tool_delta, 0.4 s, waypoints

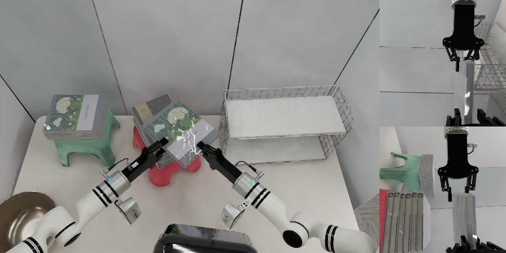R 37 755 421, -71 -1 71, 0 -100 -1, 12. L -73 758 425, 71 0 71, 0 100 0, 34. Camera 1048, 0 84 54, 100 0 0

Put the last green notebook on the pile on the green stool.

R500498499501500500488 L500500507500500500466
